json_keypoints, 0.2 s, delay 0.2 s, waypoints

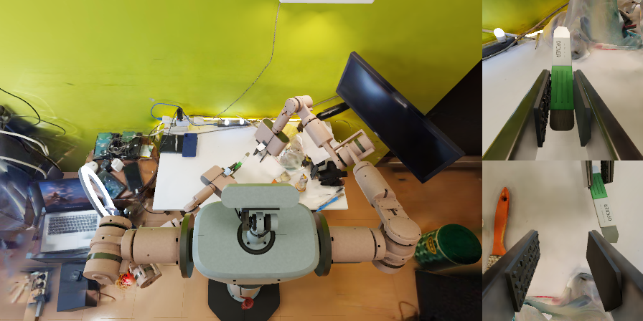R 485 -62 137, -18 33 -93, 77 64 8, 39. L 463 43 72, 73 -59 -33, -65 -75 -9, 18. Camera -160 49 1291, 47 -2 -88, -1 -100 2
{"right": {"points": [506.4, -101.7, 247.9, 461.9, -80.8, 134.5, 507.2, -43.2, 139.1]}, "left": {"points": [374.7, 114.4, 111.5, 450.5, 28.9, 70.3, 475.1, 57.3, 73.6]}}

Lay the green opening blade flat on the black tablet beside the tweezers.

{"right": {"points": [456.4, -175.3, 193.0, 407.7, -158.6, 80.2, 462.3, -128.4, 78.4]}, "left": {"points": [415.9, 182.1, 109.9, 516.0, 131.8, 65.5, 524.9, 153.5, 67.3]}}
